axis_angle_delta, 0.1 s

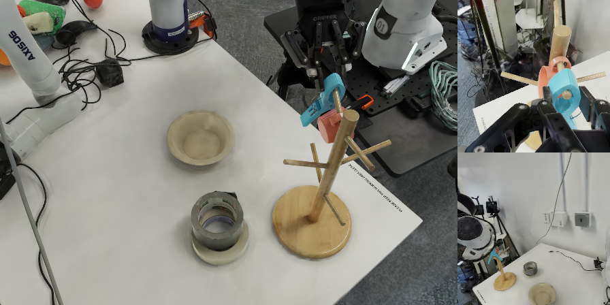R 395 210 326, 24 78 -58, 96 -28 1, 34. Camera 761 551 823, -26 -50 -83, -88 47 0

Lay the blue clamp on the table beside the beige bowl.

position: -0.2 -0.5 1.0; gripper: 0.0
